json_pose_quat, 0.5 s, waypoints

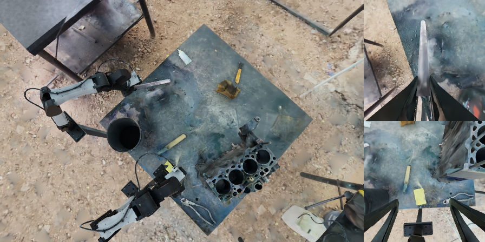R 278 -358 315, 48 -2 -88, -1 -100 1, 98. L 451 147 157, 42 -14 -90, -33 -95 0, 22. Camera 377 -316 1249, 11 11 -99, 70 -72 0
{"right": {"position": [0.278, -0.358, 0.315], "rotation": [0.009, 0.969, -0.005, 0.248], "gripper": 0.098}, "left": {"position": [0.451, 0.147, 0.157], "rotation": [0.037, 0.960, -0.161, 0.225], "gripper": 0.022}}

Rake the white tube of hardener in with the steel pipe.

{"left": {"position": [0.391, 0.139, 0.143], "rotation": [0.038, 0.960, -0.204, 0.186], "gripper": 0.000}}
